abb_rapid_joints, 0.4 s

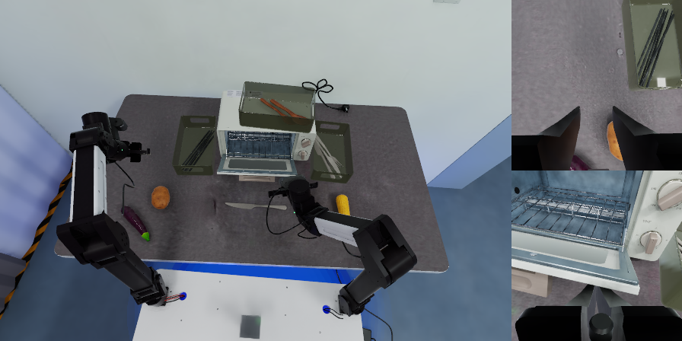R joints 33 96 40 29 18 7, 399 -104 98, 87 21 -44, 24 -97 2, 0. L joints 20 98 96 -61 10 19, 398 418 205, 47 -1 -88, 0 -100 0, 35. Camera -90 8 939, 52 0 -85, 4 -100 2
T_ROB_R: MoveAbsJ [33.5,96.2,39.9,29.4,17.7,6.9], vmax, fine, tool0;
T_ROB_R: g_MoveTo 0.0;
T_ROB_L: MoveAbsJ [20.3,98.4,96.3,-60.7,9.7,18.5], vmax, fine, tool0;
T_ROB_L: g_MoveTo 34.6;

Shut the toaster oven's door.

T_ROB_R: MoveAbsJ [30.0,97.4,53.1,18.9,14.8,6.0], vmax, fine, tool0;
T_ROB_L: g_MoveTo 35.5;
